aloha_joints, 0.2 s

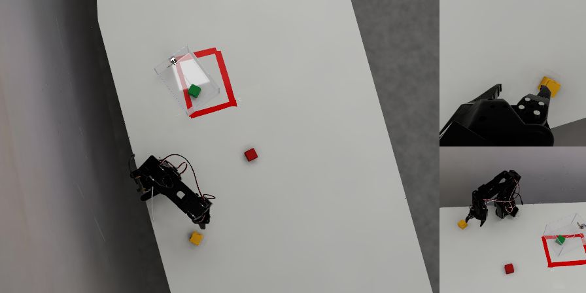R joints 66 -27 42 69 -45, 58 -148 71, 4 -10 -99, -40 -91 8, 53. Camera 137 -77 1324, 3 7 -100, 92 -40 0
[1.159, -0.469, 0.731, 1.197, -0.777, 0.46]

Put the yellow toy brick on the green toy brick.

[1.209, -0.495, 0.760, 1.187, -0.754, 0.46]
